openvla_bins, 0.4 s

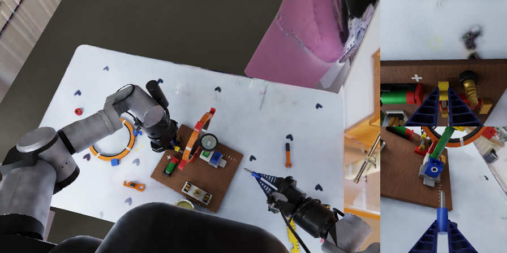R 230 169 822, -64 -43 64, 42 -89 -18, 14. L -61 74 913, 22 47 85, 47 -82 33, 14. Camera 915, 0 -37 -93

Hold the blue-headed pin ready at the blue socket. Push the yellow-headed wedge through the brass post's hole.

128 128 128 128 128 128 0 132 130 127 128 128 128 0
